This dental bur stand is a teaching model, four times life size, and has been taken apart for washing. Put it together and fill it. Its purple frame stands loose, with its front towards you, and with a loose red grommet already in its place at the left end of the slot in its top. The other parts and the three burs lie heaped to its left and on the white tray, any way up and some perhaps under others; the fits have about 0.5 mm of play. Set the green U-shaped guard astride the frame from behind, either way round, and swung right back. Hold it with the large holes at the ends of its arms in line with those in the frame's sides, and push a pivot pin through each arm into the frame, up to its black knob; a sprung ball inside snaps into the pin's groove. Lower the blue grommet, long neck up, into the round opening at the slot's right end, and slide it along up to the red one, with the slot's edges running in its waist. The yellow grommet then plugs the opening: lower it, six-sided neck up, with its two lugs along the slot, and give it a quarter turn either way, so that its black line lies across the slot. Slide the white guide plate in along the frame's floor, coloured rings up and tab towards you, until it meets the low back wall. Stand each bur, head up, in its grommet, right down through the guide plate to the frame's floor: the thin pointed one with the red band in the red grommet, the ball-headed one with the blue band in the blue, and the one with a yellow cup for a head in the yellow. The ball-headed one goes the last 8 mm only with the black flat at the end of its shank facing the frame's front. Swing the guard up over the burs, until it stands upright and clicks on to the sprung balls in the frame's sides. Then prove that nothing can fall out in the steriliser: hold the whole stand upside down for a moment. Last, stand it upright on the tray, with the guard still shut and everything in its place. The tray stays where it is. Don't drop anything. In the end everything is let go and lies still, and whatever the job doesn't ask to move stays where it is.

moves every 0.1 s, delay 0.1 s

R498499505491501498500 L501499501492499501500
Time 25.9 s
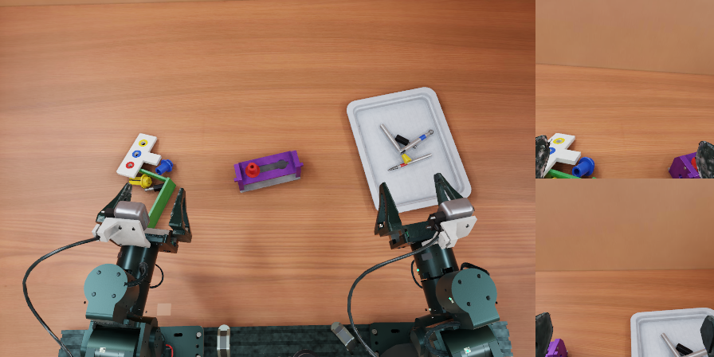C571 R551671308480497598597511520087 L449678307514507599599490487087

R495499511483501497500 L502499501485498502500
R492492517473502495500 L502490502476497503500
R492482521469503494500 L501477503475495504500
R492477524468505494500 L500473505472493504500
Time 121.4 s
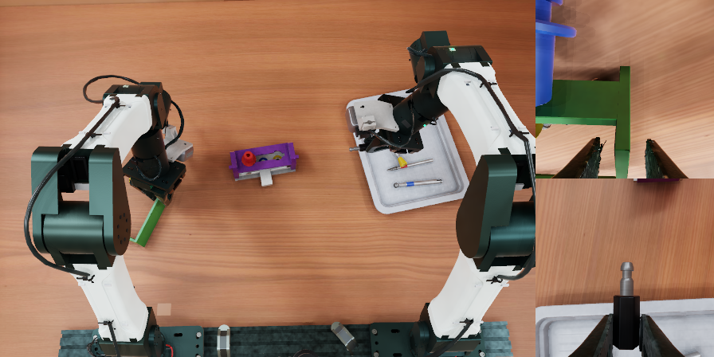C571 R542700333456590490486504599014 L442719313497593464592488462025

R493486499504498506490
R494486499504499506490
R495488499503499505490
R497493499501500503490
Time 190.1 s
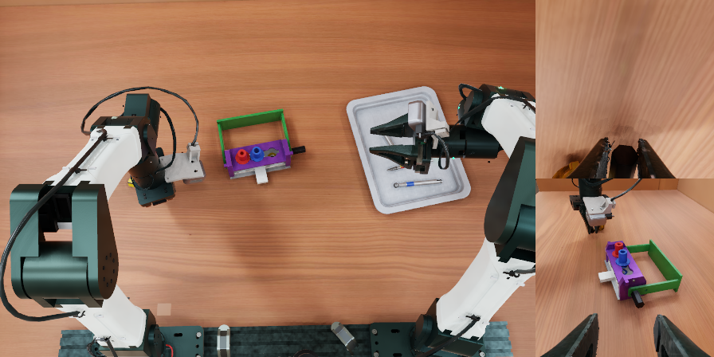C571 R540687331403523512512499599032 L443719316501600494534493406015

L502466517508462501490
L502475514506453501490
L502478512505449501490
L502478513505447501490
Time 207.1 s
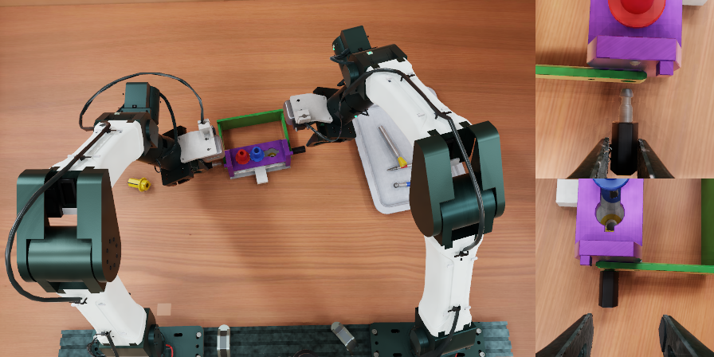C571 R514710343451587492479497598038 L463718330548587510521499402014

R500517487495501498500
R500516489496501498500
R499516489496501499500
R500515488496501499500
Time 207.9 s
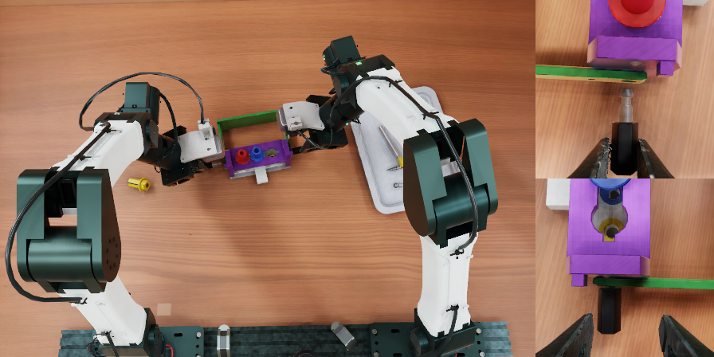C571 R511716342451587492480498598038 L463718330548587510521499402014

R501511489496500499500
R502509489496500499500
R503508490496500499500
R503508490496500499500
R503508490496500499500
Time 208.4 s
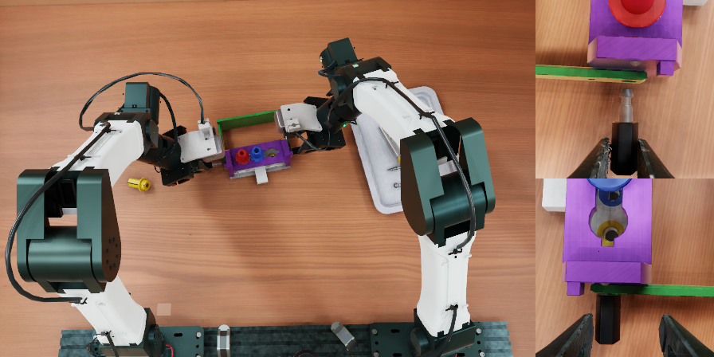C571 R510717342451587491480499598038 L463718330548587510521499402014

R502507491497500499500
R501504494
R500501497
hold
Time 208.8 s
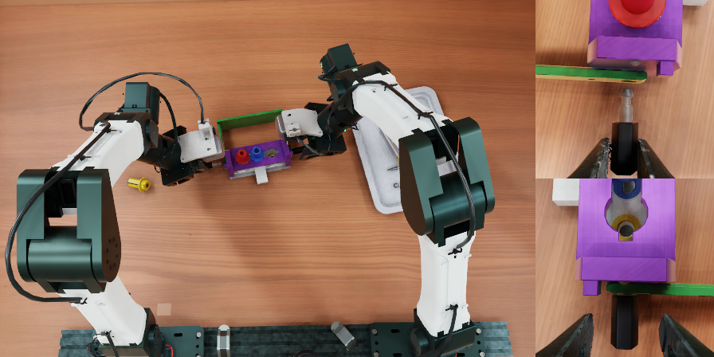C571 R511719339452587488480502598038 L463718330548587510521499402014

hold
hold
R500499500500500500462
R500499500500500500462
R500499501500500500485
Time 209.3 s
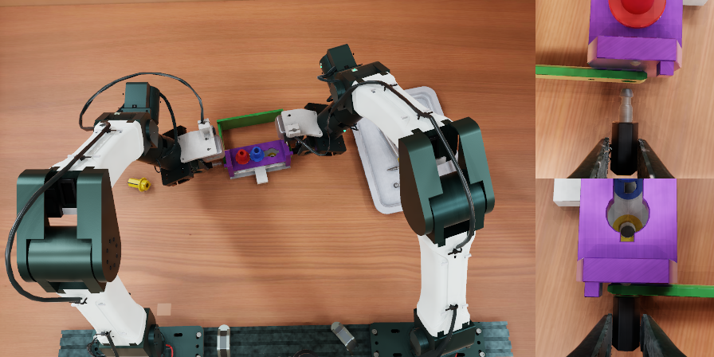C571 R511719339452587488480502598015 L463718330548587510521499402014

R500499501501500500487
R500499501501500500487
R500499501500500500487
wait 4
L501499498
L501498496
L501498496
L501501496
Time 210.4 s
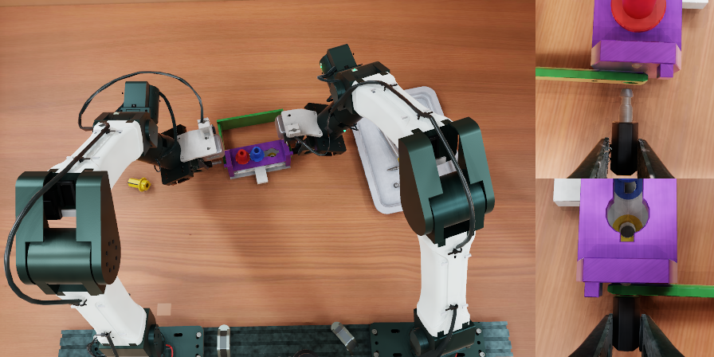C571 R511719339452587488480502598014 L463716331548587511521501402014

L501504495
L501504494
L501504495
L500504495
L500504495
L500504495
L500504495
L500504495
L500503496
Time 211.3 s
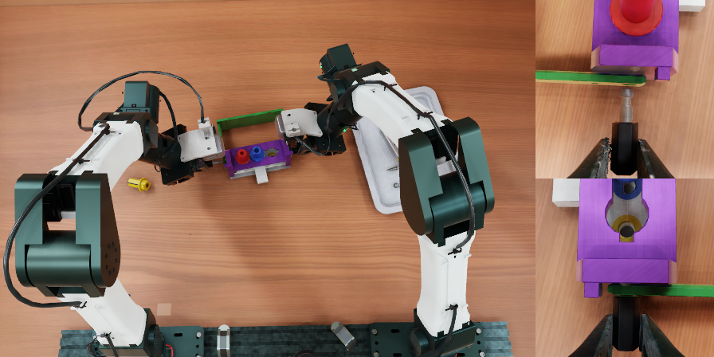C571 R511719340452587489480502598014 L464716330548587511521501402014

L500502497
L500502498
hold
hold
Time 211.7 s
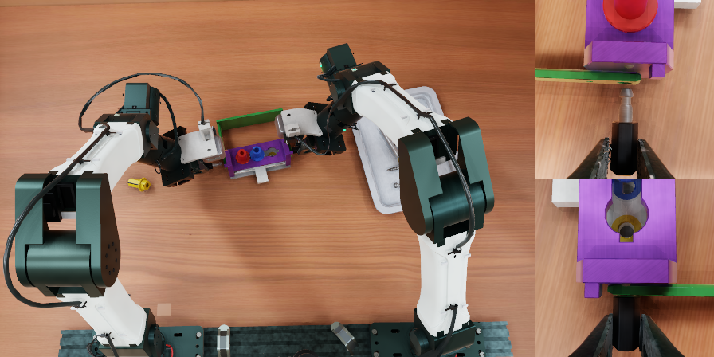C571 R511719340452587489480502598014 L464717330548587510521500402014

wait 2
L501500500
hold
L502500501
L502500501500501500490
L503500502
L503500502
L503500503500502500490
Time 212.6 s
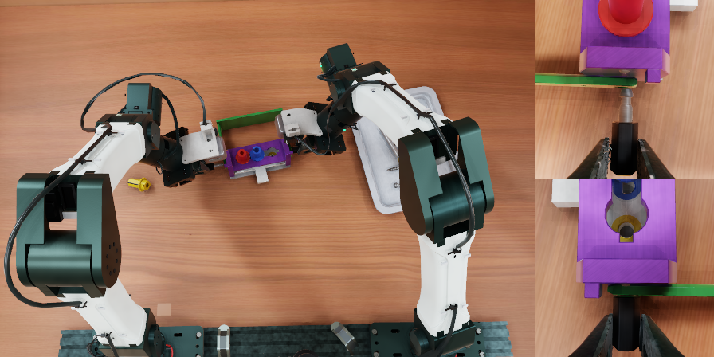C571 R511719340452587489480502598014 L464717329548587510520500402014

L503501505
L504502505
L504503504
L504502505
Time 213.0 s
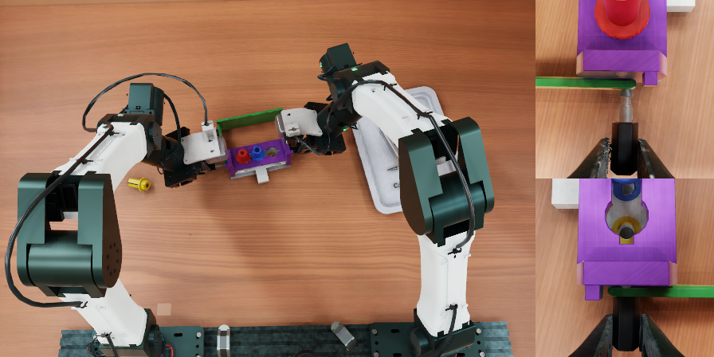C571 R511719340452587489480502598014 L465717329548587509519500402014

L505502506501502499490
L506502505
L507502504500503499490
L508502505500503499490
L510501506500503499490
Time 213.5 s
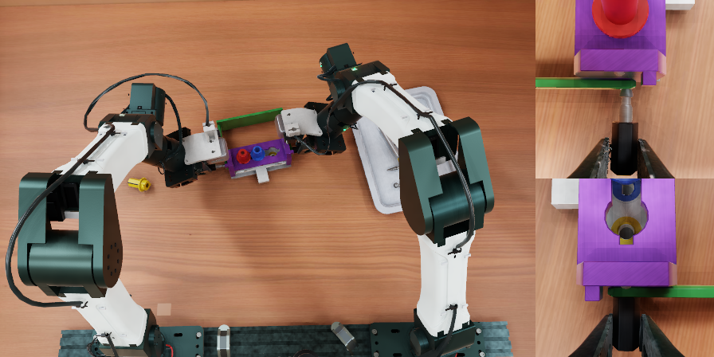C571 R511719340452587489480501598014 L465717329547588509519500402014

L509500506500503498490
L509498507501503497490
L509497507501502497490
L509497507501502497490
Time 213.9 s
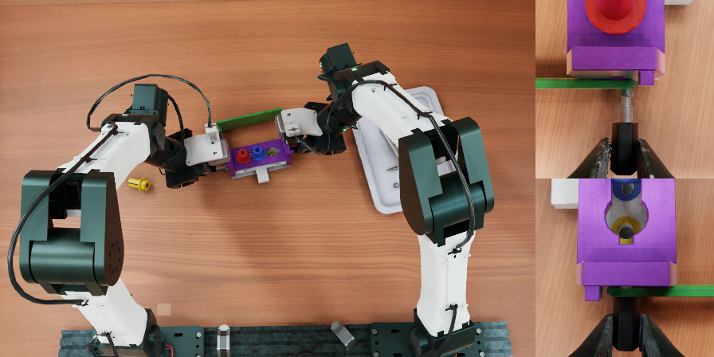C571 R511719340453587489480501598014 L465718329546588508518499402014

L509497507501502497490
L509497507501502497490
L509496507501502497490
L508496506501502497490
R498500498 L507496504501502497490
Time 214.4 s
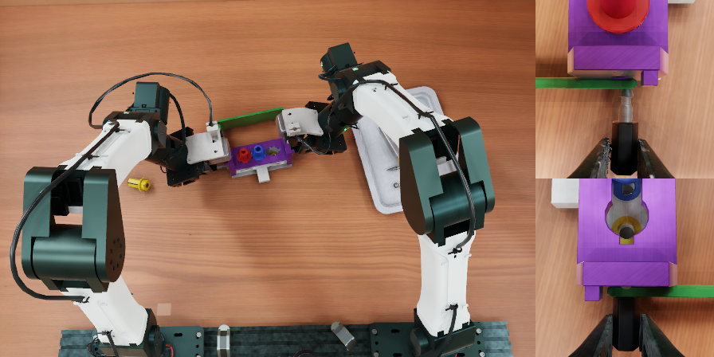C571 R512719340453587489480501598014 L466718330546589507518499402014

R498500498 L507496503501502497490
R498500498 L507496503502502497490
R498500498 L507496503502502496490
R498500498 L507496503502501496490
R498500498 L507496503501501497490
R498500498 L507496502501502497490
R499500498 L507496503502502496490
R498500498 L507496503502502497490
R498500498 L507496503501501497490
R498500498 L507496503502501497490
R499500498 L507496503502502496490
R499500498 L507496502502502497490
R499500498 L507496503502502497490
R499500498 L507496503501501496490
R499500498 L507496503501501497490
R499500498 L507496503502502497490
R499500498 L507496503502502496490
R499500498 L507496503502502496490
R499500498 L507496503501501497490
L507496503501501496490
L504497502501501498490
L501498500
L499499500501500499490
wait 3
L498497502501498497490
L496494504502496496490
L496495504502497496490
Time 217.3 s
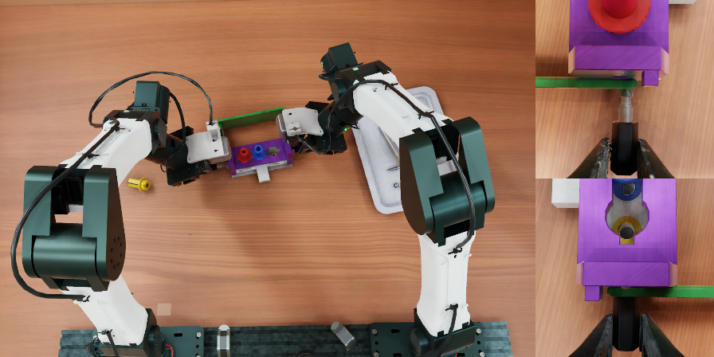C571 R511719340452587489480502598014 L465718330546588507518499402014

L497496502502497497490
L498497500501498498490
L498497499
R504500503 L496499498
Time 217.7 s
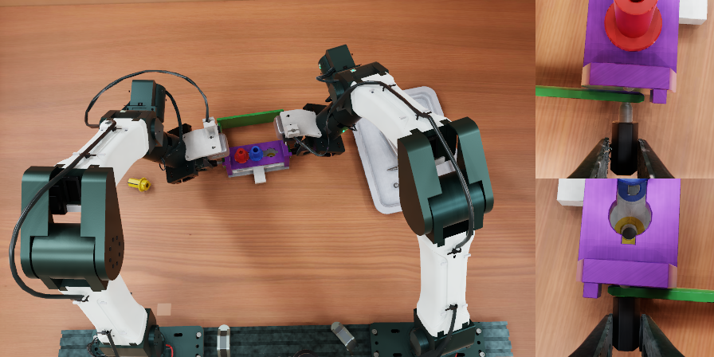C571 R510719339452587488479503598014 L466717331549587510519500402014

R505500504 L496499498
R505500504 L496499498
R505500504 L497498498
R505500504 L497498499
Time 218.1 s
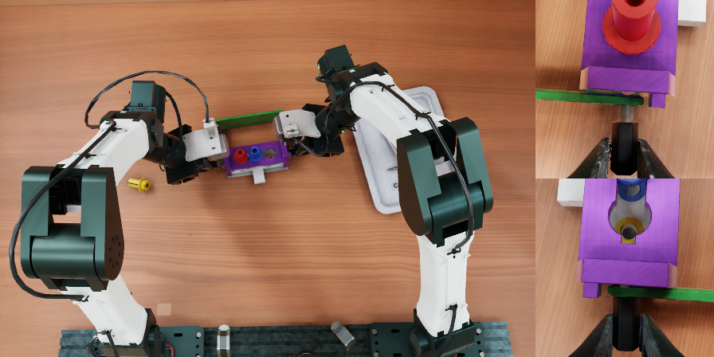C571 R510719339451587487479503598014 L466718331549586509519499402014

R505500504 L497498499
R505500504 L497498500
R504500503 L498498501
R503500503 L498498502
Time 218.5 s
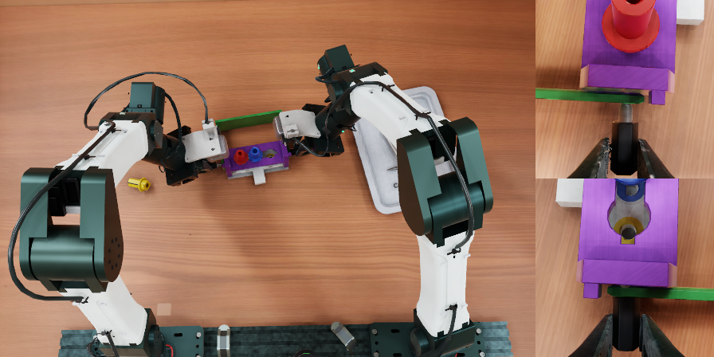C571 R510719339451587487479502598014 L466717330550586509520499402014

R503500502 L499499501
R502500502 L499499502
R502500502
R502500502
R502500502
R502500502
R502500502
R502500502
R501500502
R501500502
R501500502
R501500502
R501500502
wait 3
L498499500
L496500500501499500490
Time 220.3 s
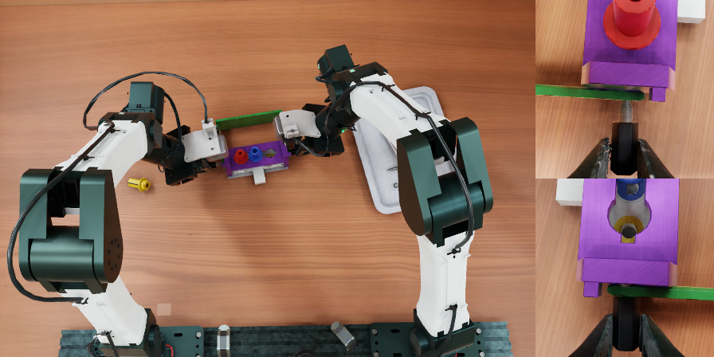C571 R510719339452587488479502598014 L465717330549587510520499402014

L498500500
L501501499
L503502497499501500490
L504502496
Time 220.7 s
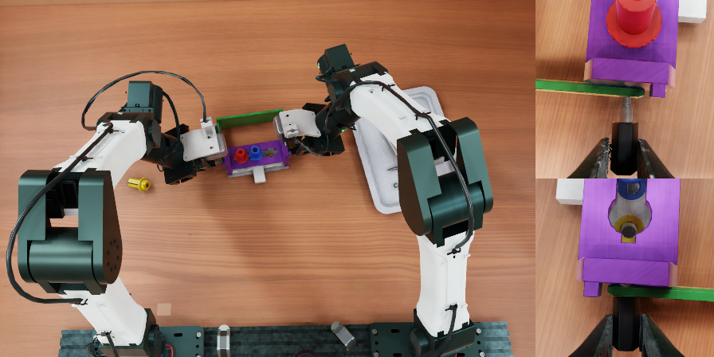C571 R510719339452587488479502598014 L465717331549586511521500402014

L505502497
L505502498499502500490
L505502498
L505502498
L505502498
L504502498
L503502498
L503502498
L503502498
L502502498
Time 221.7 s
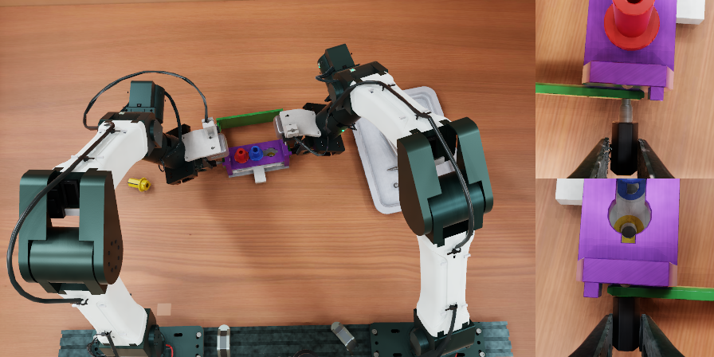C571 R510719339452587488479502598014 L465717331549587511520501402014

L502502499
L501502499
L501502499
L501502499
L501502499
L501502499
L501502499
L501502499
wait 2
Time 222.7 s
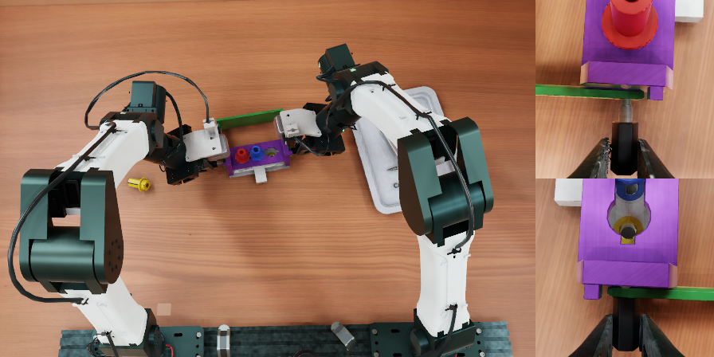C571 R510719339452587488479502598014 L466717331549587510520500402014

hold
hold
L498499501
L498499501
L498499501
L498499501
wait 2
R498499499 L503498501
R496499499500499501490 L507498501501501498490
R493498498500499503490 L510497501501501497490
R492497497499499504490 L514496501501501496490
R489495495499498505490 L517494502501502495490
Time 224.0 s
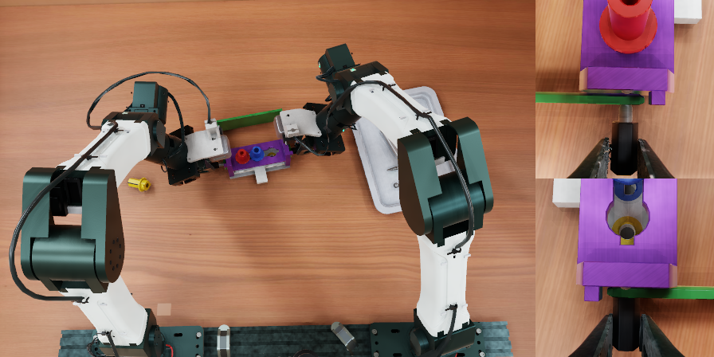C571 R510719339452587488479502598014 L467717330550586509519499402014

R486494494499498506490 L519493502501501494490
R483493493498497507490 L517493503501501494490
R479492491498497508490 L519491503501502492490
R476490491498496510490 L521490502502503491490
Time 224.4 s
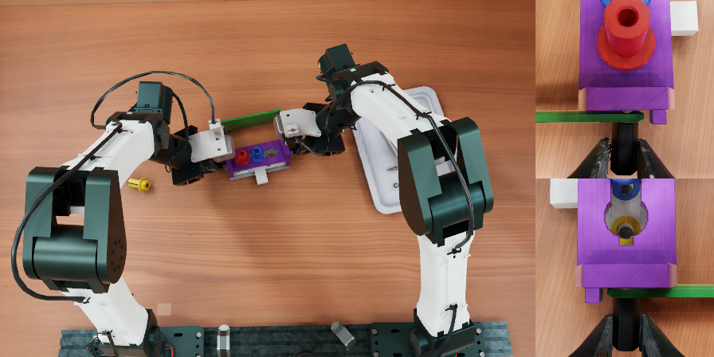C571 R510719339452587488479502598014 L469717330551586508518499402014

R474489489497496511490 L524488502502503490490
R473489488497496511490 L525487502502504490490
R470487487497495512490 L527486502502504488490
R468486486497495513490 L529485502503505487490
R465485485496494514490 L532483501503505486490
R466485485496494514490 L532484501503505486490
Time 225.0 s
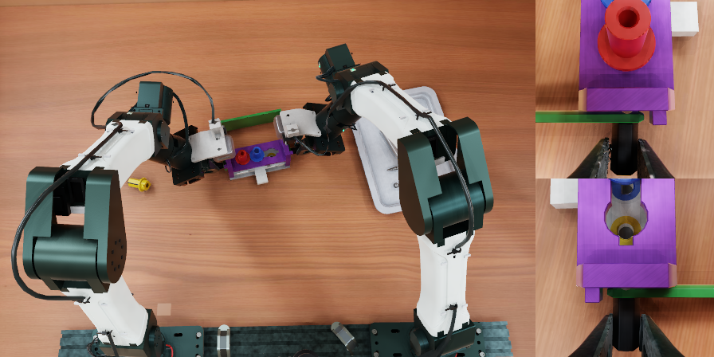C571 R510719339452587488479502598014 L469717330551586509519499402014

R465485485496494514490 L531484500502505486490
R465485485496494514490 L531484500502506486490
R465485486496494514490 L532484500502506486490
R466485486496494514490 L532484500502506486490
R465485486497494515490 L532483500502506486490
R465485486497494515490 L531483500502506486490
R465485485496495514490 L531483500502505486490
R465485485496494514490 L532483500502505486490
R466485485496494514490 L531483500502506486490
R466485486496494514490 L531484500502506486490
R465485486496494514490 L531483500502506486490
R465485486497494515490 L531483500502505486490
R465485486497495515490 L523488500502504490490
R465485485496494514490 L514492500501502494490
R466485485496494514490 L508496500501501497490
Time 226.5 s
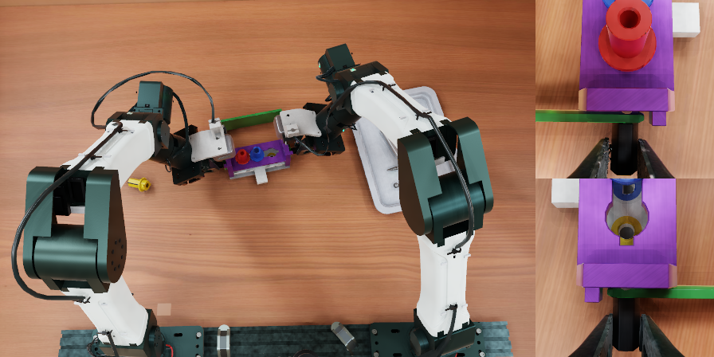C571 R510719339452587488479502598014 L469717330551586509519499402014

R466485486497494514490 L502499500501500499490
R467486486497495514490 L503498500
R468486486497495513490 L504498500
R470486487497495513519 L507497499500501497490
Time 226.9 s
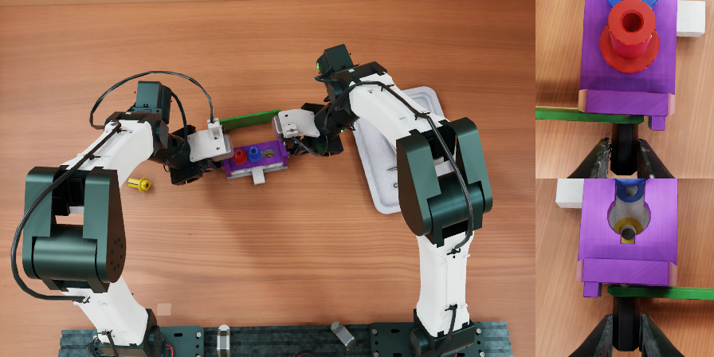C571 R509718339451586488479502598014 L467718331549587510520499402014

R472487487496495512519 L508497498500502497490
R473487487496496512515 L509497499501502497519
R482490493498497509500 L510497500501502497519
R485486493498497508500 L509497500501502497515
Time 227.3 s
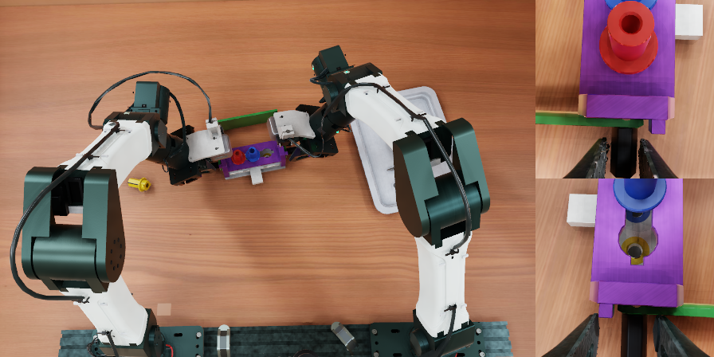C571 R505717337447584485476502597031 L467718330550586509520499402024

R493484496499498506500 L507497500
R495480498499498507500 L505493500501501498500
R497476500500498507500 L503489500502502497500
R502466505502498507500 L500484499502502497500
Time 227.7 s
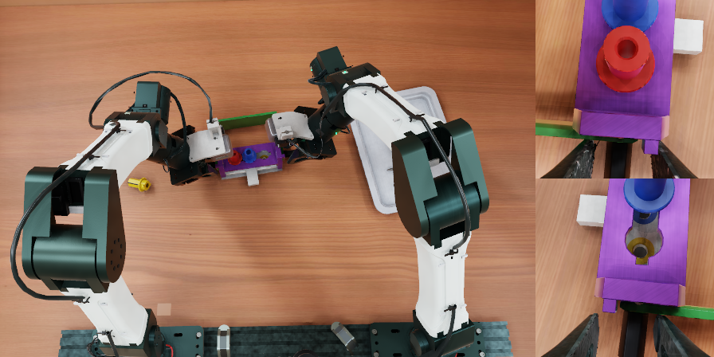C571 R505716335447583482476505597031 L468717330550586509520498402032

R508457510504499507500 L498480500502502497500
R510464512505500505500 L490471501503501499500
R510473513507500503500 L484464502505501500500
R511483512507501501500 L480469504502492503517
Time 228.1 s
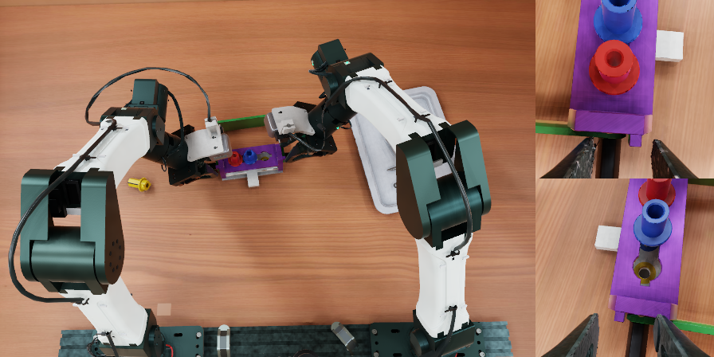C571 R503709334442578478472506596031 L468713328554584505518494402032

R514489511505502499500 L479480504497484506517
R515491510505502498500 L478490501488472508508
R515491511505502498500 L473495499481462510500
R513492510505502498500 L469496500479455511500
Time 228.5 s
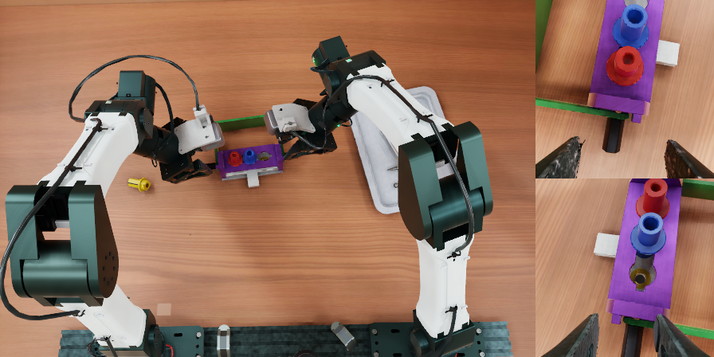C571 R503707335440577479472504596031 L465707329553585507531489405049

R510495508504502497500 L467496500479452512500
R506499504502501497500 L466496500480450513500
R503501502 L466497499480449514500
R502502500 L465498499482448514500
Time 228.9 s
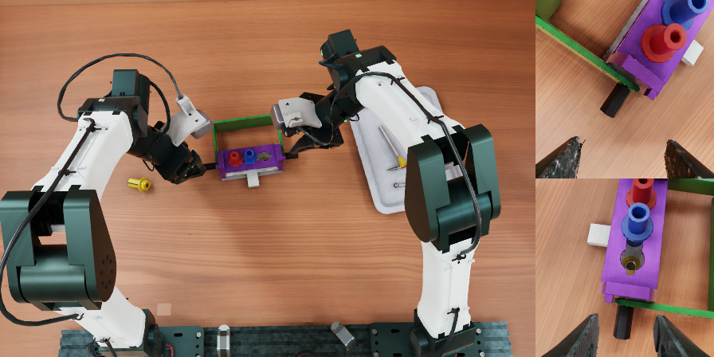C571 R506705337441579483473501596031 L460706328544590506567472431049

L464498499483447514500
L463498498484446514500
L463499497484446514500
L463499497486445515500
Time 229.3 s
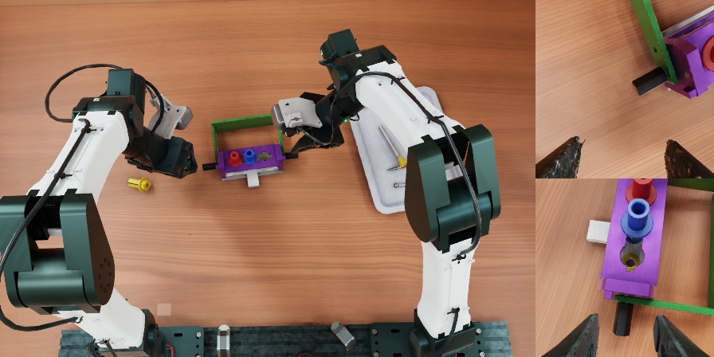C571 R506705337442580483473501596031 L454707327534594506592469475049

L463499497488445515500
L462499496489444516500
L461500494490444516500
L461501493491444516500
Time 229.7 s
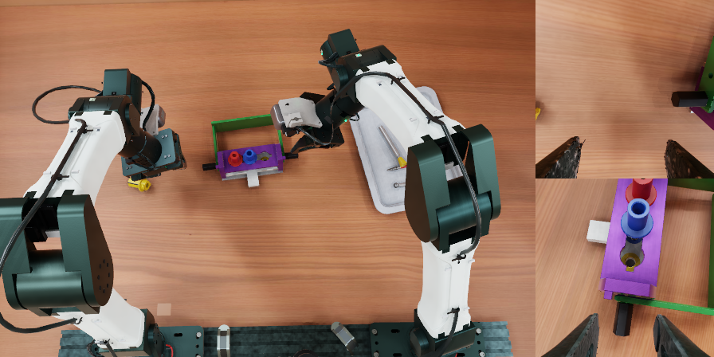C571 R506705337442580483473501596031 L447708326523597505594477526049

L461502492492444516500
L461504490493444517500
L461505488494444517500
L463507487495449516500
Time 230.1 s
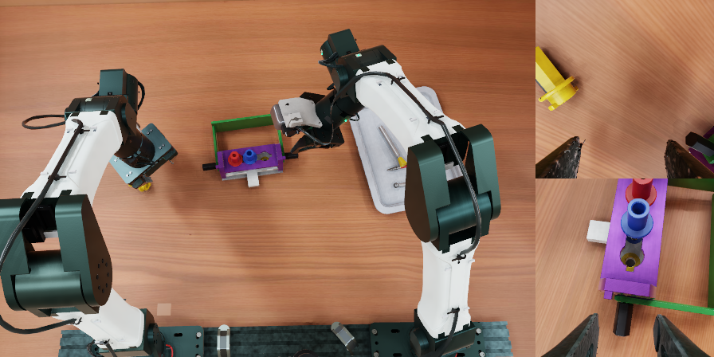C571 R506705337442580483473501596031 L441709326512599505571488570049

L465508486496454516500
L469507487497464514500
L471507488498471513500
L475505489498480512500
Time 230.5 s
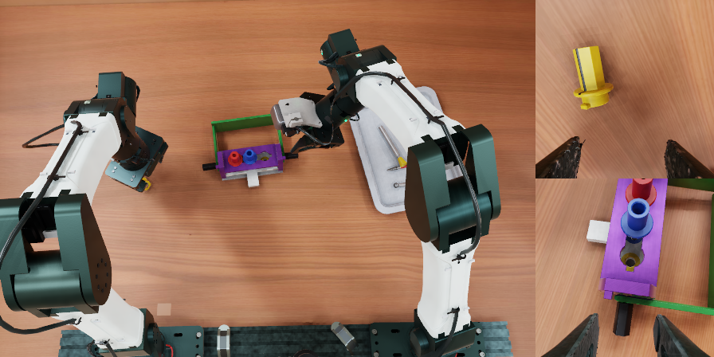C571 R506705337442580483473501596031 L436711325504600504539495592049

L478504489498487511500
L481503489498491510500
L482503489498494509500
L482503489498495509500
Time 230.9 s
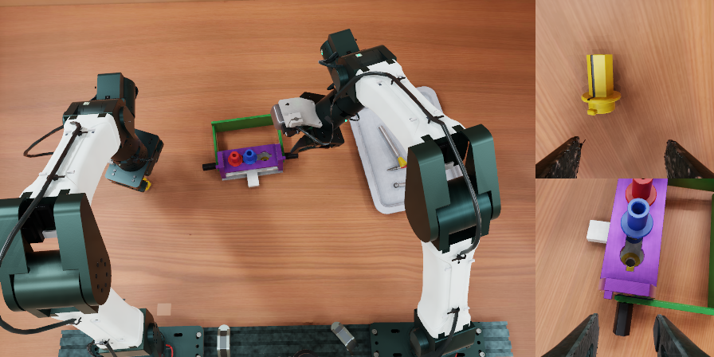C571 R506705337442580483473501596031 L435711324501600504530496595049

L482503490498496509500
L484501492499496508500
L487499496500498507500
L491499498500499505500
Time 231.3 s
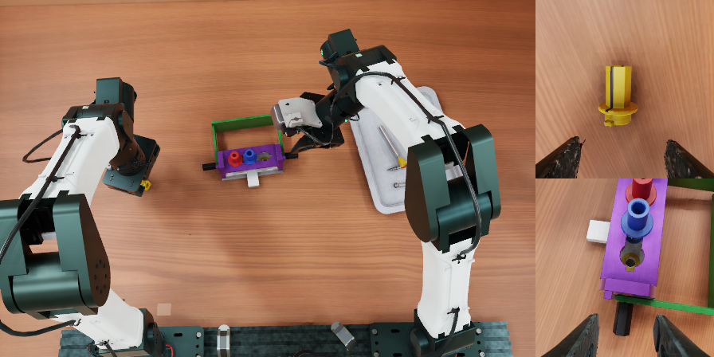C571 R506705337442580483473501596031 L432712322496600502526499596049

L495500499
L498500500
hold
hold
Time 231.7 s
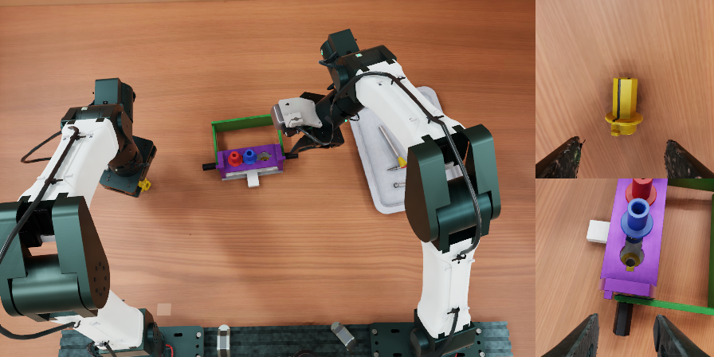C571 R506705337442580483473501596031 L430712322493600502526500597049

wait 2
L501507500
L502513499
L501518497
L500519495
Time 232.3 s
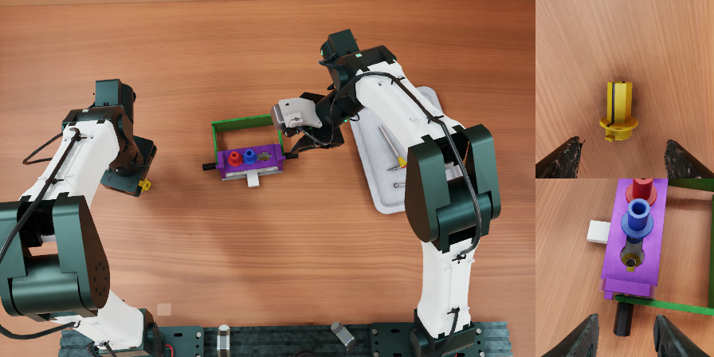C571 R506705337442580483473501596031 L430713322492600504526498597049

L500515496
L500516496497500499500
L500517496496501499500
L500519495496501499500
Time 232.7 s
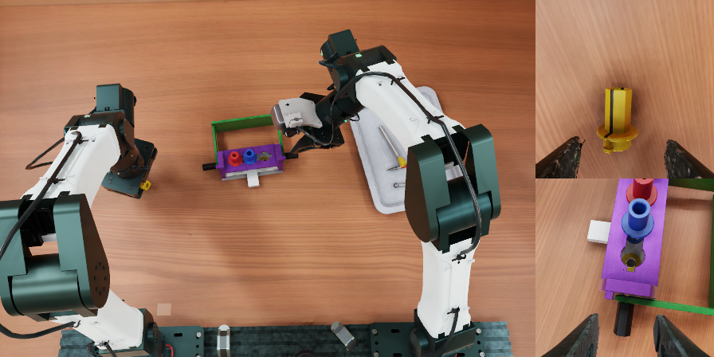C571 R506705337442580483473501596031 L429715323492600506525497597049

L501519495496501499500
L501519495496501499500
L501519495496501499500
L501516494496501499500
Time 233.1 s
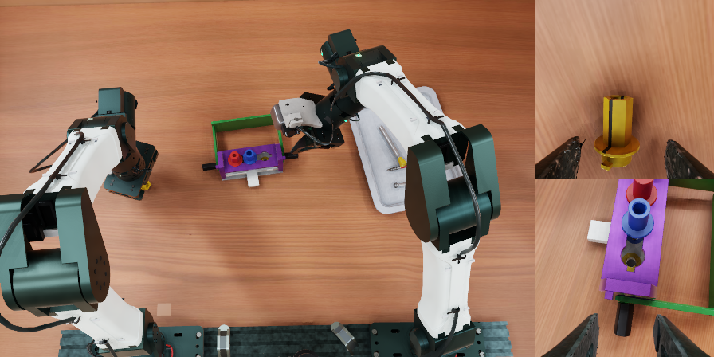C571 R506705337442580483473501596032 L429718323492600506525497597049

L501512494496501499500
L501510495496501499500
L501509496496501499500
L501509496496501499500
L501509496496501499500
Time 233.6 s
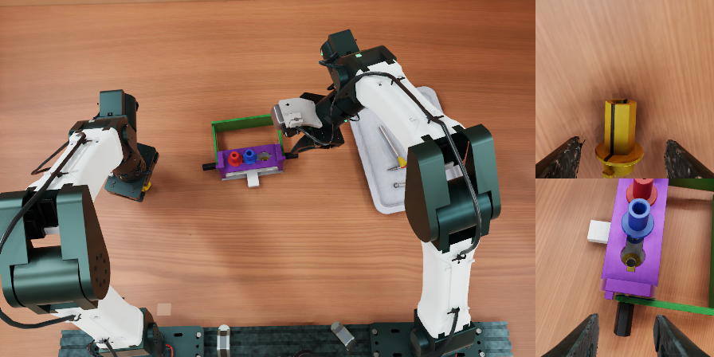C571 R506705337442580483473501596032 L429720322492600505525497597049

L501507497497501499500
L501503499
hold
hold
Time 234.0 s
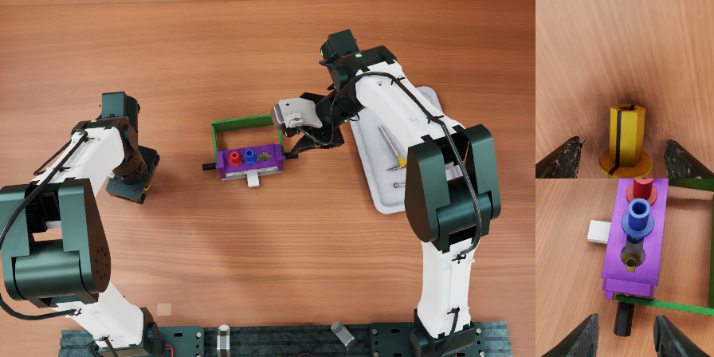C571 R506705337442580483473501596032 L429722321492600502525500597049

hold
hold
L501499501501500499460
L500499501501500500460
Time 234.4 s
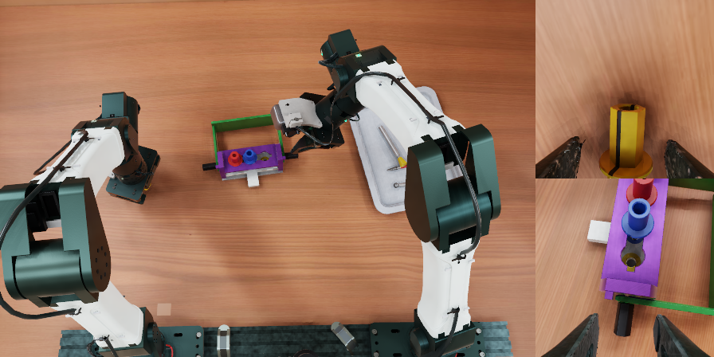C571 R506705337442580483473501596032 L429722321493600502526500597038

L500499500500500500473
L500499500500500500473
L500499501501500500473
hold
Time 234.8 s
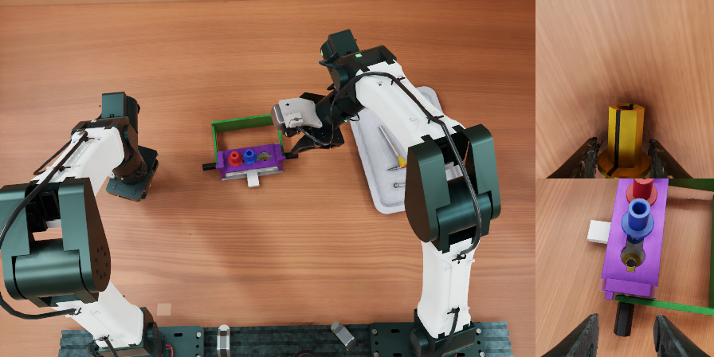C571 R506705337442580483473501596032 L429722321493600502526500597028

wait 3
R508486501496504502500 L500495500
R517472501493508504500 L500492499
R512452504492513506500 L504481501501503499490
R501434509493515508500 L507470506503506498490
R481424505494514510500 L518469520511517494490
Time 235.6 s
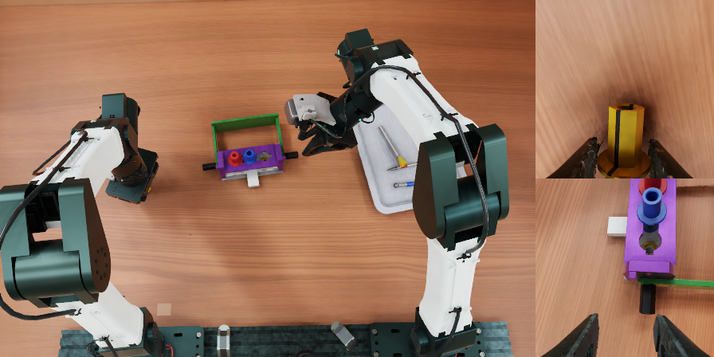C571 R512700334440576477482515597032 L430721319494600498527503596028

R467425500493514510500 L528475533519527490490
R460437496492512509500 L537481532522537488490
R455445491491510507500 L544484527522542488490
R459457491492508506500 L547485517521545489490
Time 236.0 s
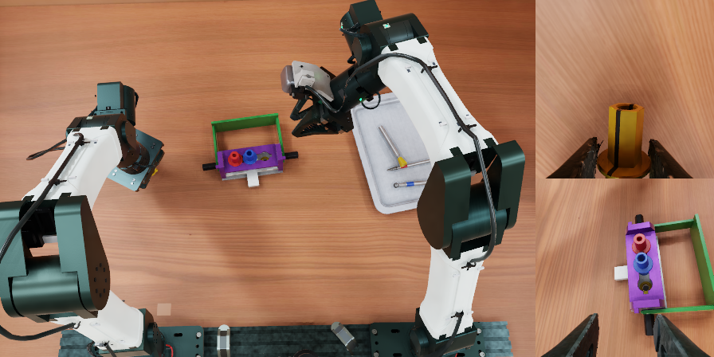C571 R504681335431570481494521598032 L436714329504598517548483586028

R467464493494507505500 L549484514521546490490
R480473497497505503500 L548481511523546492490
R488479499500503502500 L549479510526546493490
R491482500502501502500 L548476506528546495490
